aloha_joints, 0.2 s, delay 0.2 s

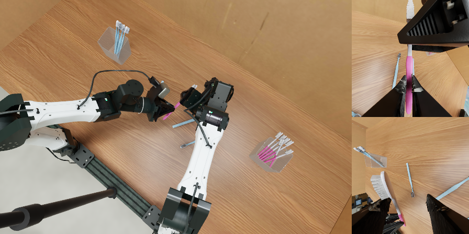R joints 18 111 94 -46 -32 22, 416 -23 188, 21 63 -75, 14 -78 -61, 53. L joints -26 85 43 14 21 -25, 351 7 175, 57 -68 -46, -44 -73 53, 11. Camera 170 -147 946, 21 15 -97, 62 -79 1
[-0.459, 1.492, 0.743, 0.245, 0.359, -0.444, 0.12, 0.321, 1.939, 1.640, -0.797, -0.566, 0.382, 0.55]

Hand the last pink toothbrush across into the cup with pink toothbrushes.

[-0.463, 1.508, 0.749, 0.266, 0.362, -0.439, 0.00, 0.333, 1.963, 1.669, -0.808, -0.589, 0.365, 0.56]
